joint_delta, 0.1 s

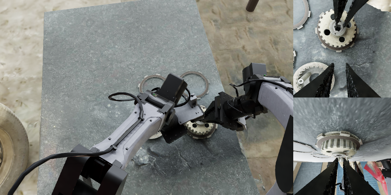R joints -15 106 66 -51 -39 89, 333 -199 51, 15 61 -78, -97 26 1, 15. L joints -40 118 87 -43 15 32, 312 -104 48, 2 -37 -93, -97 -25 8, 29. Camera 58 34 808, 44 -8 -89, -17 -98 0

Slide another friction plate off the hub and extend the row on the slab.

R499512498514501506499 L480485487548466459499
